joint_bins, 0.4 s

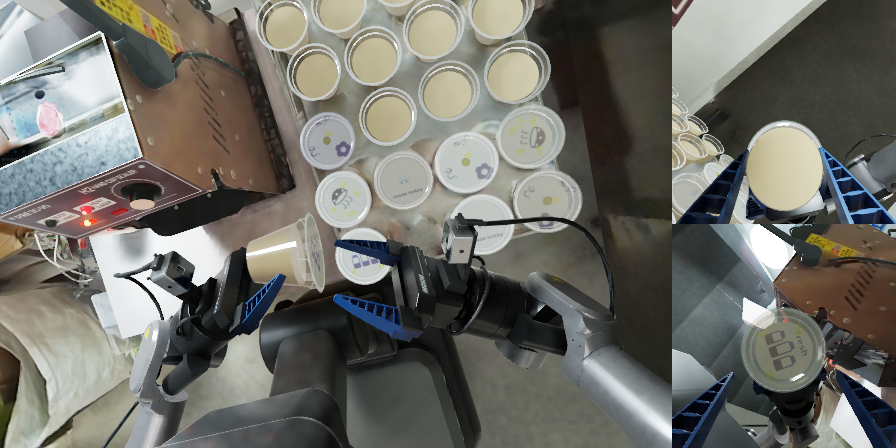R joints 21 -61 41 -93 -11 -79 -15, 167 -171 258, 54 77 33, 53 0 -85, 100. L joints 16 13 -35 -104 -48 -50 -10, 208 -105 284, 36 -86 36, -67 3 74, 69. Camera 227 -278 719, 0 21 -98, -30 -93 -20

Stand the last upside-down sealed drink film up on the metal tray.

122 125 124 106 122 152 131 255 128 128 128 128 128 128 128 71
